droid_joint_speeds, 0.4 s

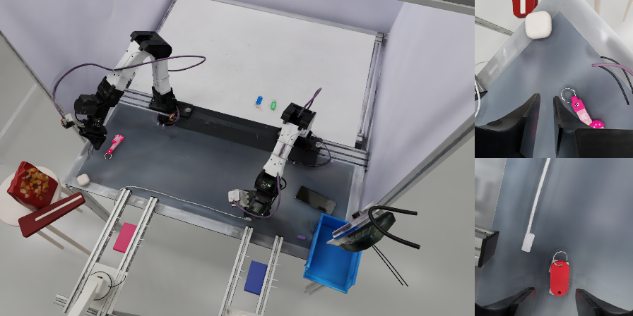R joints 169 112 79 -50 13 60, -363 -231 34, -7 24 -97, 95 32 1, 44. L joints 148 81 50 -12 -5 19, -333 477 122, -67 31 -68, 63 71 -30, 15. Camera -797 -288 1351, 42 14 -89, 30 -95 -1

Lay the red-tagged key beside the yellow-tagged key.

[-0.02, 0.07, -0.09, 0.16, 0.00, -0.01, 0.49, 0.00, 0.00, 0.00, 0.00, 0.00, 0.00, 0.81]
